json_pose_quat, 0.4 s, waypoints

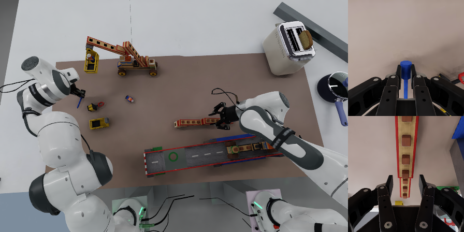R 489 -75 105, -1 59 -81, -100 -4 -2, 47. L 680 656 46, 0 -1 -100, -28 -96 1, 17. Camera 324 140 934, 23 -2 -97, -5 -100 1
{"right": {"position": [0.489, -0.075, 0.105], "rotation": [0.220, -0.687, 0.657, 0.219], "gripper": 0.047}, "left": {"position": [0.680, 0.656, 0.046], "rotation": [0.003, 0.990, -0.141, -0.001], "gripper": 0.017}}

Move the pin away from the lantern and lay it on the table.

{"right": {"position": [0.497, -0.119, 0.128], "rotation": [0.192, -0.743, 0.601, 0.223], "gripper": 0.058}, "left": {"position": [0.645, 0.618, 0.104], "rotation": [0.004, 0.999, -0.036, -0.001], "gripper": 0.000}}
